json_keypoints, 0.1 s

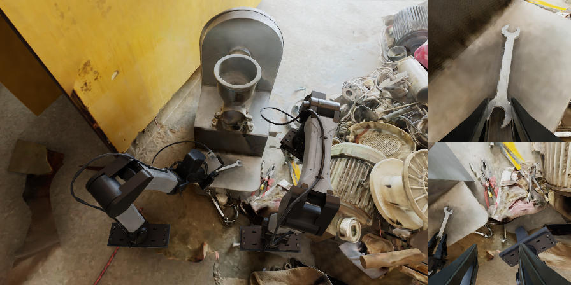R 222 -282 330, 0 3 -100, -63 -78 -2, 44. L 247 -29 133, 42 -59 -69, -83 -56 -3, 24. Camera -154 -42 1070, 49 2 -87, 3 -100 0
{"right": {"points": [221.8, -285.0, 450.1, 241.6, -256.9, 330.8, 201.4, -307.0, 329.6]}, "left": {"points": [196.1, 41.6, 215.7, 228.5, -41.1, 132.0, 264.9, -16.5, 133.3]}}

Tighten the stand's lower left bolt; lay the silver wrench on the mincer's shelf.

{"right": {"points": [221.9, -285.1, 450.1, 241.7, -257.0, 330.8, 201.5, -307.2, 329.6]}, "left": {"points": [189.4, 45.5, 203.7, 231.1, -30.5, 120.2, 247.5, -19.2, 120.5]}}
